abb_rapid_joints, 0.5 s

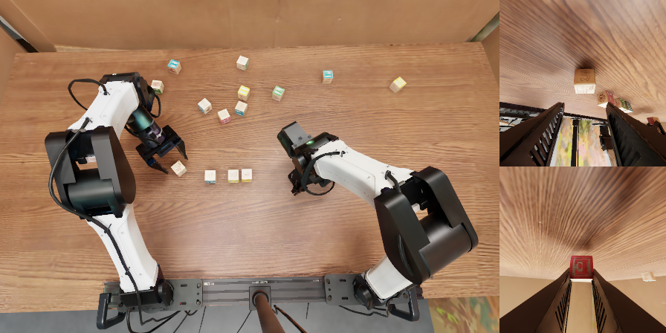R joints 28 106 60 -45 35 -91, 319 -196 53, 29 -51 -81, 87 50 0, 29. L joints 5 129 98 -84 16 -32, 331 229 63, -39 -32 -86, 65 -76 0, 56. Camera 66 33 790, 32 -1 -95, -3 -100 0
T_ROB_R: MoveAbsJ [27.8,105.9,59.8,-45.0,35.2,-90.9], vmax, fine, tool0;
T_ROB_R: g_MoveTo 29.0;
T_ROB_L: MoveAbsJ [5.0,129.2,97.8,-84.5,16.5,-32.5], vmax, fine, tool0;
T_ROB_L: g_MoveTo 55.6;

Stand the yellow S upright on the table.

T_ROB_R: MoveAbsJ [27.7,108.0,57.3,-39.3,34.2,-91.6], vmax, fine, tool0;
T_ROB_R: g_MoveTo 18.4;
T_ROB_L: MoveAbsJ [5.4,131.6,94.6,-78.6,16.7,-32.4], vmax, fine, tool0;
